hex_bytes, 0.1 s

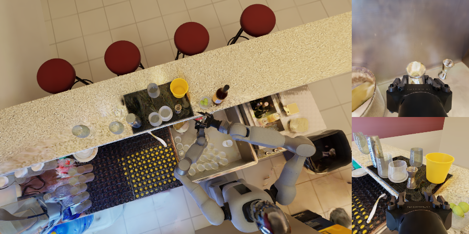R 134 1228 226, -78 47 42, 48 0 88, 51. L 224 1796 289, 2 64 76, 100 0 -3, 35. Camera 1949, 0 98 18, 100 0 0

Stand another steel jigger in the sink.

8187FD8278027F07F58177E3802847800800800FFF
